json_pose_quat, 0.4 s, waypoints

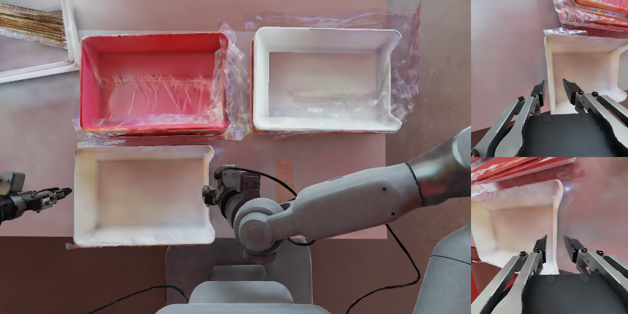R 251 70 101, 14 33 -93, 3 -94 -33, 35. L 243 450 116, 19 -31 -93, 0 -95 32, 35. Camera 296 14 933, 4 0 -100, 0 -100 0
{"right": {"position": [0.251, 0.070, 0.101], "rotation": [0.168, -0.983, -0.004, -0.072], "gripper": 0.035}, "left": {"position": [0.243, 0.450, 0.116], "rotation": [0.162, 0.982, 0.014, 0.095], "gripper": 0.035}}

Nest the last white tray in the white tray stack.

{"right": {"position": [0.222, 0.078, 0.064], "rotation": [0.162, -0.985, -0.006, -0.065], "gripper": 0.036}, "left": {"position": [0.212, 0.451, 0.094], "rotation": [0.160, 0.982, 0.019, 0.095]}}
